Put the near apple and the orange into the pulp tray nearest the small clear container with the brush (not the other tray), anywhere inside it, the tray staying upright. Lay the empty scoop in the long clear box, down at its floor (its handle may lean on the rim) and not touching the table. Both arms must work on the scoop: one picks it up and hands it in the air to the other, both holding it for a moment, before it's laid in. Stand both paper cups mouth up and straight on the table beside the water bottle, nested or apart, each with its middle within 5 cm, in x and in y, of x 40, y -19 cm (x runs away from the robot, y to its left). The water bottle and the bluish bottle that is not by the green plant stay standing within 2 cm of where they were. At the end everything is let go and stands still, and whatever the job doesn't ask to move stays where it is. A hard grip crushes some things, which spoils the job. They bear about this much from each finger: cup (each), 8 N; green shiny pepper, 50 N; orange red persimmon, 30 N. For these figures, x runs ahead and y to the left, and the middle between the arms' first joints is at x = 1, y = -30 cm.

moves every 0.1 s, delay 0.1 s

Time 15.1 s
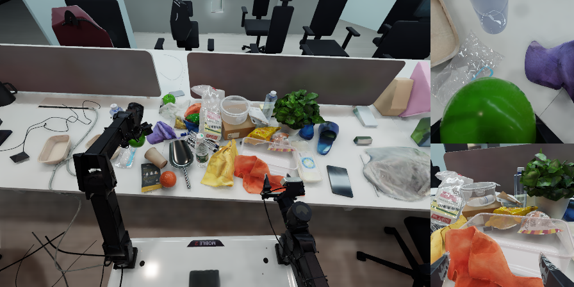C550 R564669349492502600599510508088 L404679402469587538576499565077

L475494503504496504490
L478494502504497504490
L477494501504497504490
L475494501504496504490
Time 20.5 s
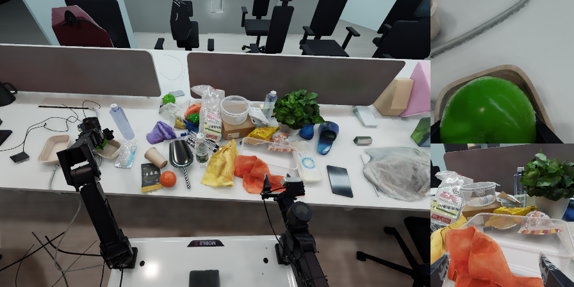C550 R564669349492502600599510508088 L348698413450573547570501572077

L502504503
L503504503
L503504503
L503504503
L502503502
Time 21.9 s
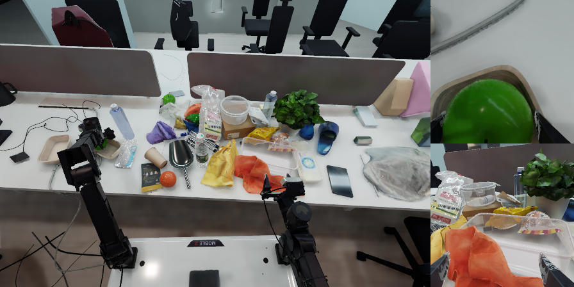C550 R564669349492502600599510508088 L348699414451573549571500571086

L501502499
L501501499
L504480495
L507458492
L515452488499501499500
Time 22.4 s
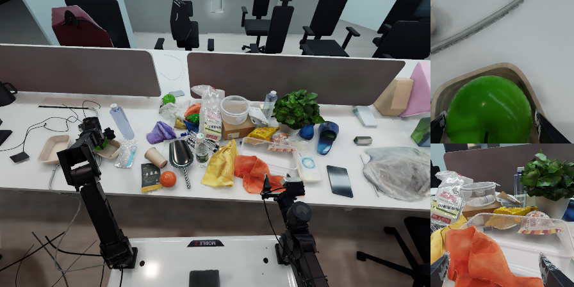C550 R564669349492502600599510508088 L350693413452574548571500570086

L521462485499502499500
L528482479496503498500
L530490477495503497500
L531491478495503497500
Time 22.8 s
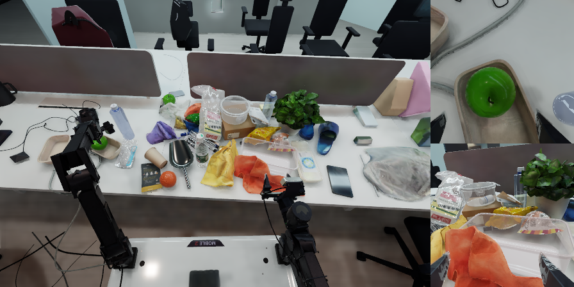C550 R564669349492502600599510508088 L359681407455575548574501567086

L532492478496503498500
L532495477496503498500
L531496478496503498500
L530497478496503498500
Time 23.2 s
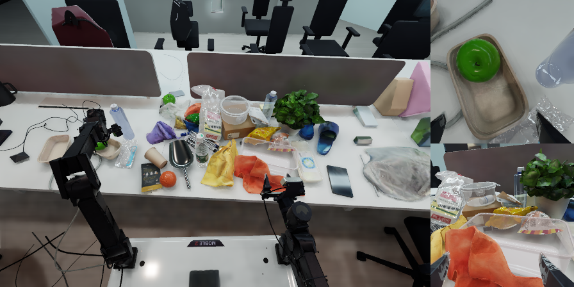C550 R564669349492502600599510508088 L373678401460578548578501563086

L530498477495503498500
L531499476495503498500
L530500476495502498500
L530500476495502498500
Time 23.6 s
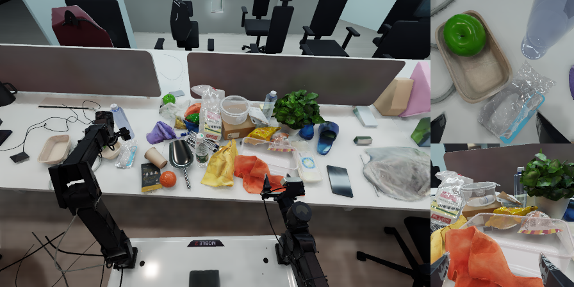C550 R564669349492502600599510508088 L386677393465581547582502558086

L530501476495502498500
L530502476495502498500
L530502476495502498500
L530503476495503498500
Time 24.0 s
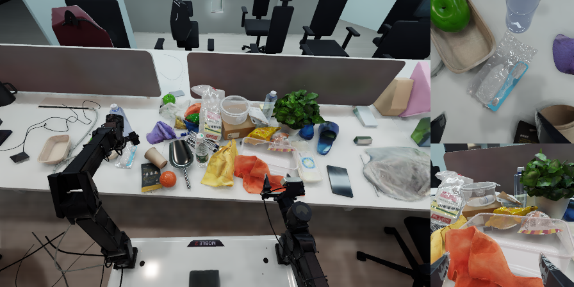C550 R564669349492502600599510508088 L398677386470585544585502553086

L529503476495503499500
L529505476495502499500
L529505476495502499500
L529505476495502498500
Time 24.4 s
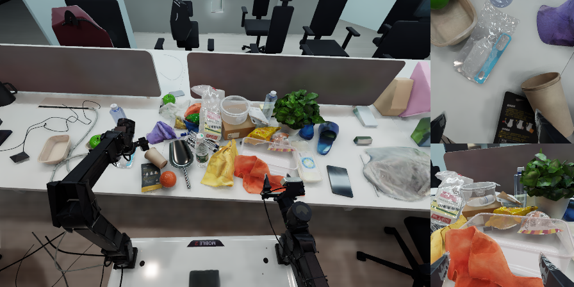C550 R564669349492502600599510508088 L411677378475587542588502548086

L528505476495502498500
L528507476495502499500
L528508476495502499500
L528508476495502499500
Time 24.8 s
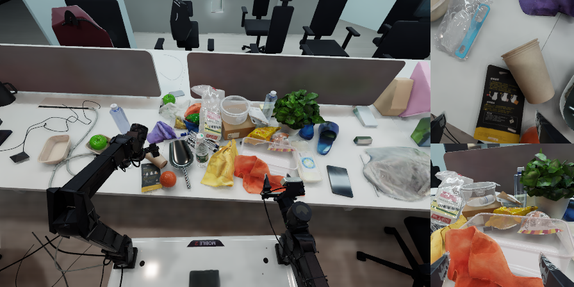C550 R564669349492502600599510508088 L424679371480590540590501543086

L528507476495502499500
L527507476495501499500
L527508476495501500500
L524508478495501500500
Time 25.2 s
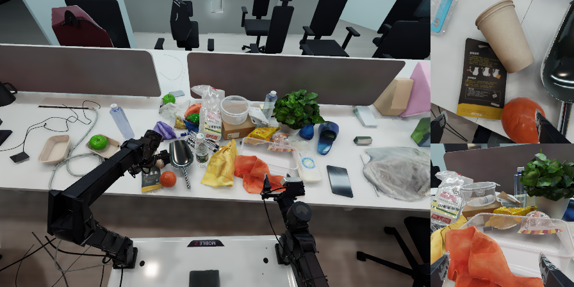C550 R564669349492502600599510508088 L437681364485592536592500539086

L520507481496501500500
L515505484497500500500
L506504489
L504504490497500501500
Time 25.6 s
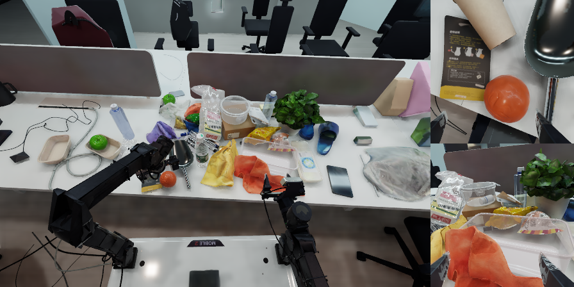C550 R564669349492502600599510508088 L445682359488593535593499536086

L505504490497500501500
L506504490497500501500
L505504492
L504504492497500501500
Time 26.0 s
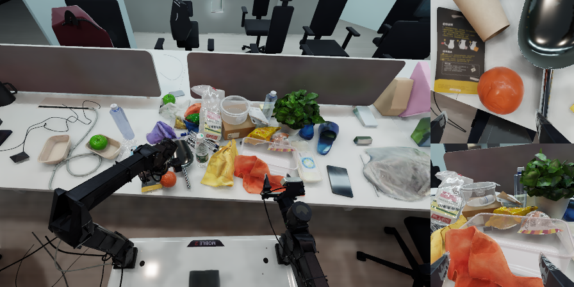C550 R564669349492502600599510508088 L448682357488593534594499535086

L503504493
L503504493
L504504493
L501503494
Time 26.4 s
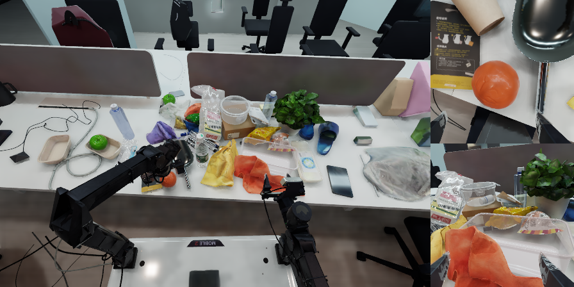C550 R564669349492502600599510508088 L451683355489594533594499534086

L498503496
L496502497
L496502497
L496502497
L496502497
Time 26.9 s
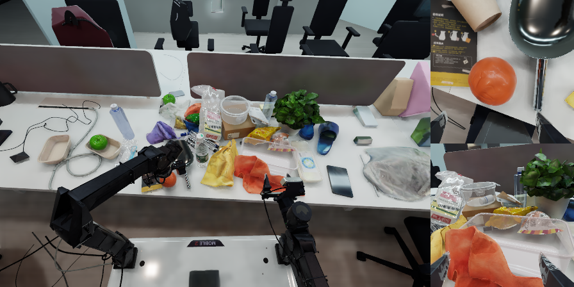C550 R564669349492502600599510508088 L451683355489594532594499534086

L497502498
L498502499
L498501500
hold
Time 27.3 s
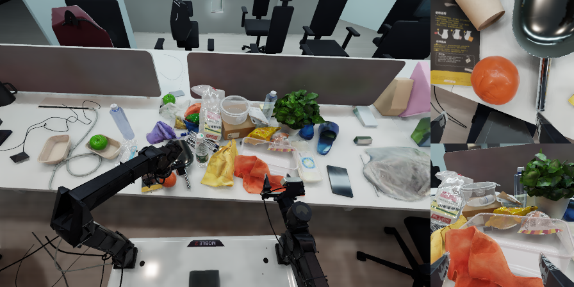C550 R564669349492502600599510508088 L450683354488594532594501535086

hold
L499512504
L499524509
L500518509
L501515510
L501516510
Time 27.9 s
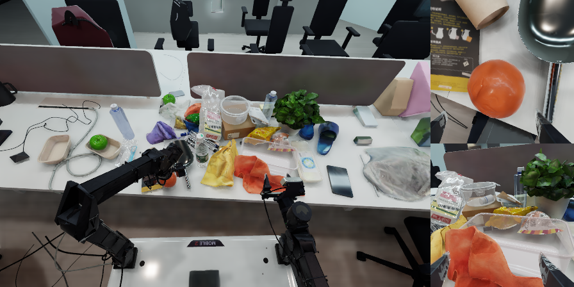C550 R564669349492502600599510508088 L449691357487594531593501536086

L500518508
L502510506
L502508505
L502509505
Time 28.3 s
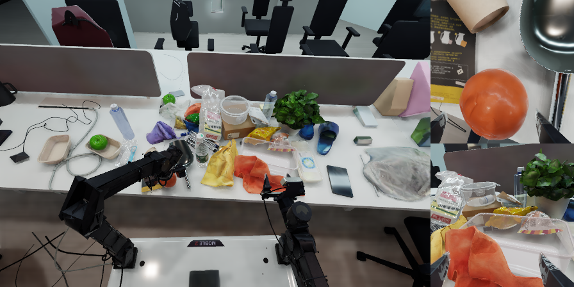C550 R564669349492502600599510508088 L449696359486594531593502536086

L501509504
L502507504
L502507504
L502508504
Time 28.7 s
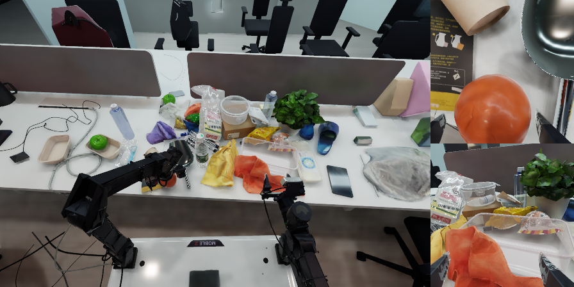C550 R564669349492502600599510508088 L448699360486594531593502536086

L502508504
L503505503
L503502502
L503501501
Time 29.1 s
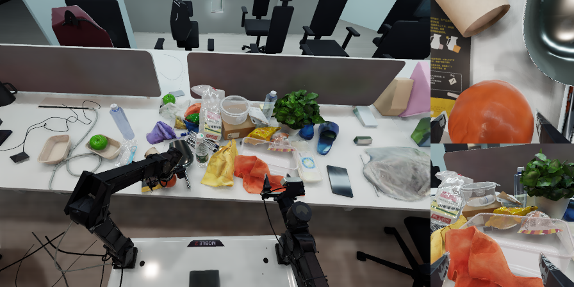C550 R564669349492502600599510508088 L448701361486594531593502536086

L503501501
L502500500
L502500500
hold
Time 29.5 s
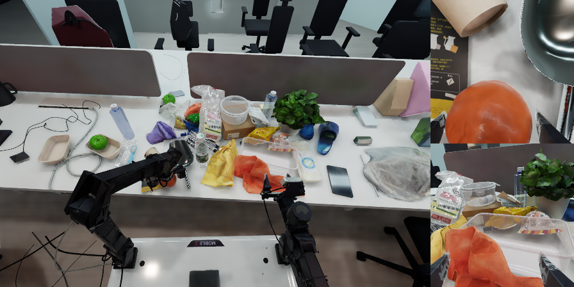C550 R564669349492502600599510508088 L448702361487594531593501535086

hold
hold
hold
L500500500500501500477
L500500500500501500477
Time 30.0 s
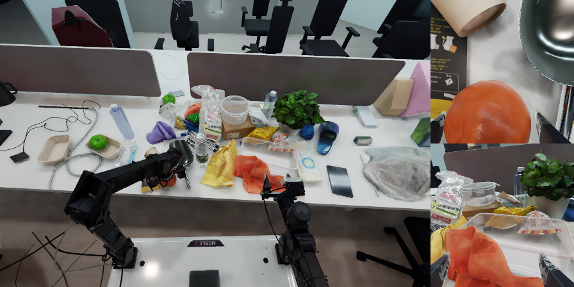C550 R564669349492502600599510508088 L449702361487594531594501535076

L500499500500501499488
L500499500500500499493
L500499500500500500493
L500500500500500500493
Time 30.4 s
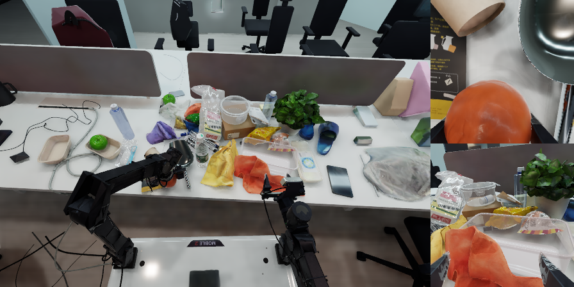C550 R564669349492502600599510508088 L449702361488594531594500534071

L500478501501497501490
L500457501502494502490
L494445503505491503490
L487448503504490505490
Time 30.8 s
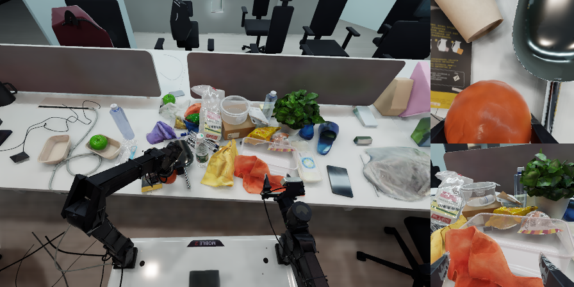C550 R564669349492502600599510508088 L450689362487593533592499539071

L478463507503490505490
L471475512503490505490
L466485515503491505490
L466488518504492504490
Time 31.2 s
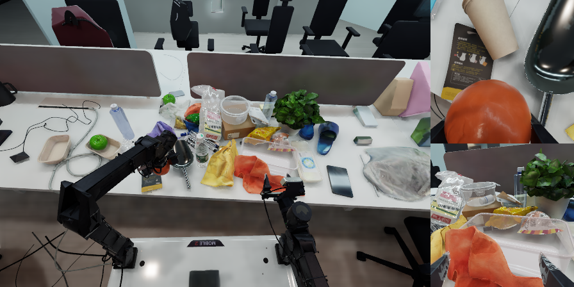C550 R564669349492502600599510508088 L441678365479592534587501550071

L466492519504493504490
L467494520504493504490
L467497521504494504490
L466498522504494504490
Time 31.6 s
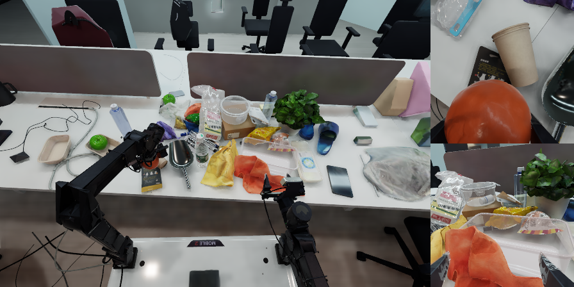C550 R564669349492502600599510508088 L428676371474590535581502558071

L466498522505494504490
L467498522505494504490
L467498522504494504490
L466498522504494504490
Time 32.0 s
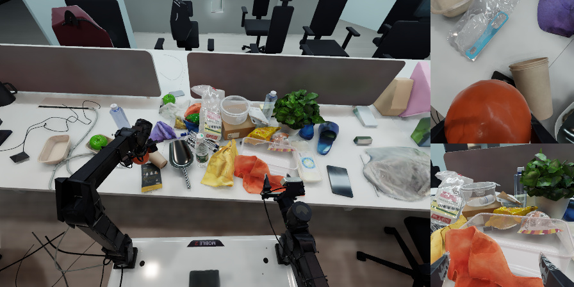C550 R564669349492502600599510508088 L416677378469588535576501564071

L466498522504494504490
L466498522504494504490
L466499522505494504490
L465499522505494505490
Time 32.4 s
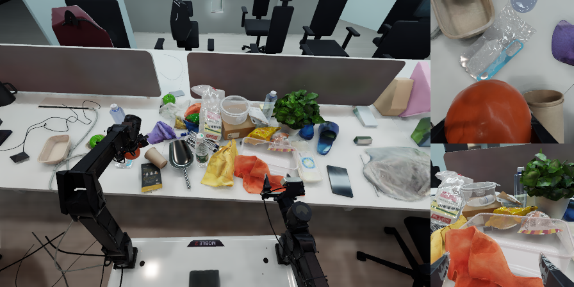C550 R564669349492502600599510508088 L404678384464586535571501570071

L477497515503497504490
L480496513503497503490
L479496514503496503490
L478498514503496503490
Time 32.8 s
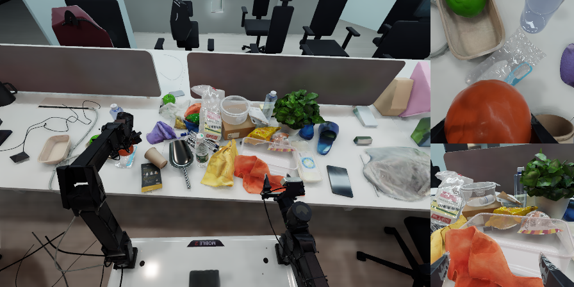C550 R564669349492502600599510508088 L396678389460585536568501573071

L485498509502497503490
L487497508502498503490
L487496509503498503490
L486496509503497503490
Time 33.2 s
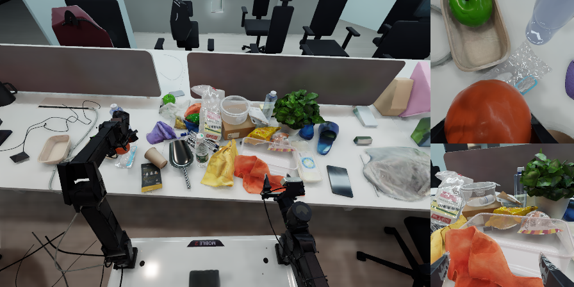C550 R564669349492502600599510508088 L391679391459584535566501575071

L488496508502498502490
L489496508502498502490
L489497507502498502490
L490497507502498502490
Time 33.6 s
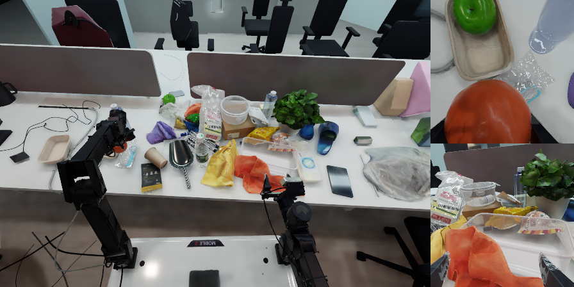C550 R564669349492502600599510508088 L388679393457583535564501576071

L490497507502498502490
L493497505502499502490
L495496504502499502490
L496496503
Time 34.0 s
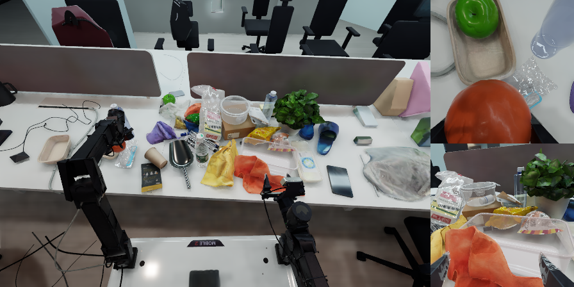C550 R564669349492502600599510508088 L387679394457583535564500577071

L497497503
L497497503
L497497503
L497497502
L498498501
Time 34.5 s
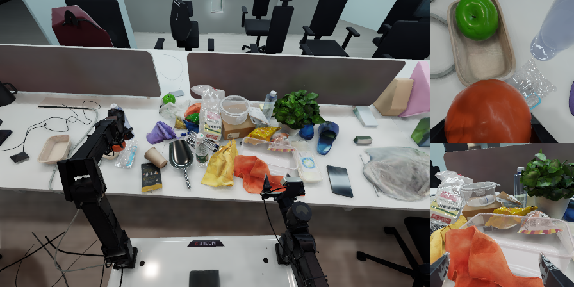C550 R564669349492502600599510508088 L386679394456582536563500577071

L499499501
hold
hold
L487501508502496503490
L474504515503491505490
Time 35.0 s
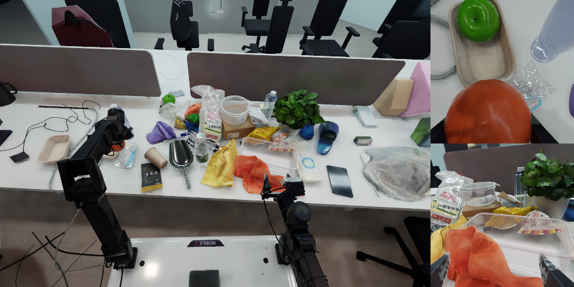C550 R564669349492502600599510508088 L385679396454581536563501578071

L465506517504489506490
L465506516505488507490
L469512515505490506490
L473518515504491505490
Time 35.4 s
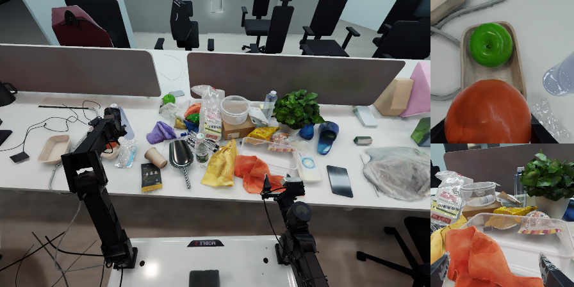C550 R564669349492502600599510508088 L372682402443575533551502586071

L482525509503495503490
L491524505502497501490
L496521503
L498513501
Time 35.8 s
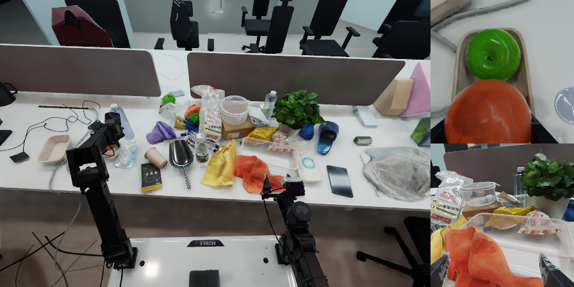C550 R564669349492502600599510508088 L367692405440573531547501588071

L498511500
L498511500
L498513499
L498511499
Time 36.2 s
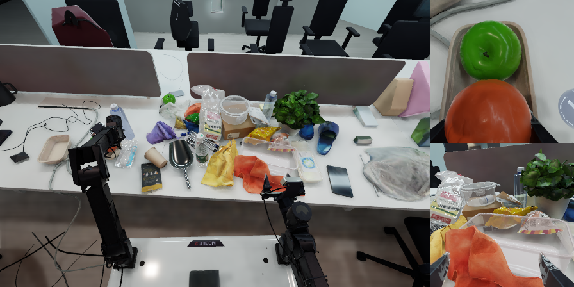C550 R564669349492502600599510508088 L367696405439573531547501588071

L498509500
L499509499
L499510499
L499509499
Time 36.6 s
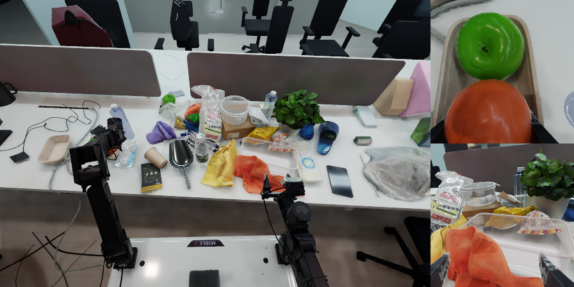C550 R564669349492502600599510508088 L366699405439573531547501588071

L499506499
L500503499
L500502499
L500502499
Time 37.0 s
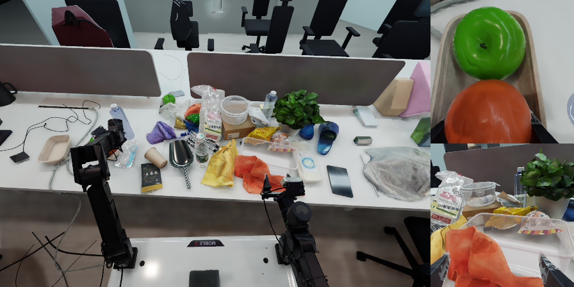C550 R564669349492502600599510508088 L366700405439573531547501589071

L500502499
L500502499
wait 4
L500500500500500500514
L500500500500500500511
L500500500500500500507
L502501500
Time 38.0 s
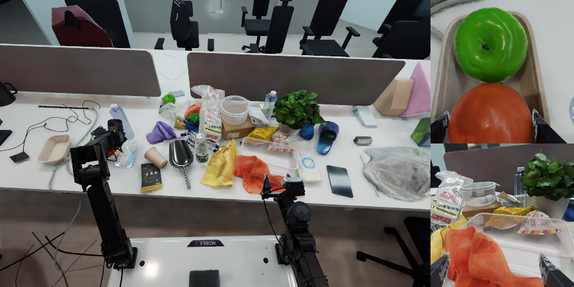C550 R564669349492502600599510508088 L365700405439573531546501589081

L502501499
L502501499
L506479497
L510457495
L517452492500503498500
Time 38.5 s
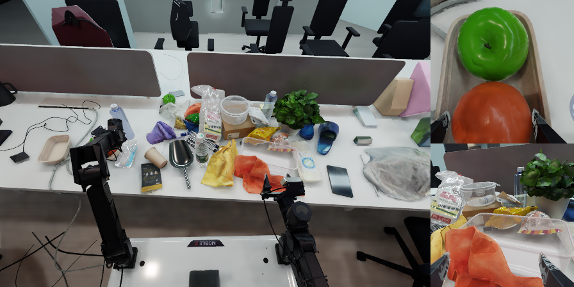C550 R564669349492502600599510508088 L367694404439573531546502589081

L523461489499505497500
L530479485496508494500
L533486484496509493500
L535489484496510492500
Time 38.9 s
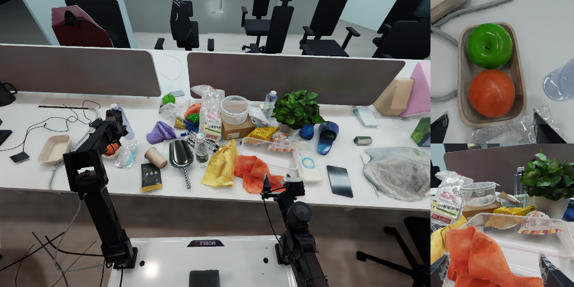C550 R564669349492502600599510508088 L378682400446577535554499584081

L535492484496510492500
L535494483496511492500
L536495483496511492500
L536496483496511492500
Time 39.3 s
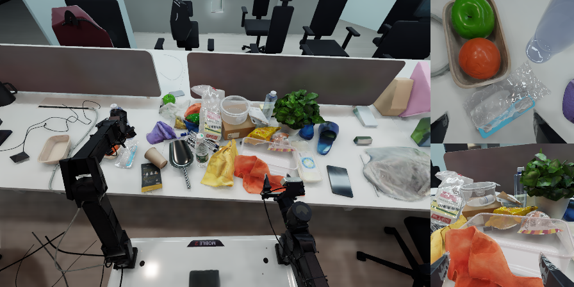C550 R564669349492502600599510508088 L391679395459583538564496577081

L536497483496511492500
L536498483496511492500
L536499483496511492500
L537500483496511491500
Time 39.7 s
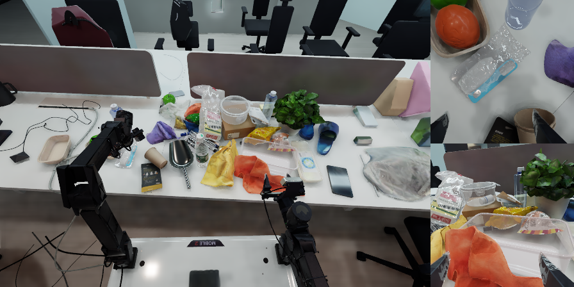C550 R564669349492502600599510508088 L405678389473588540574492567081

L537501483496511491500
L537503483496511492500
L536503483497511492500
L536504482497511492500
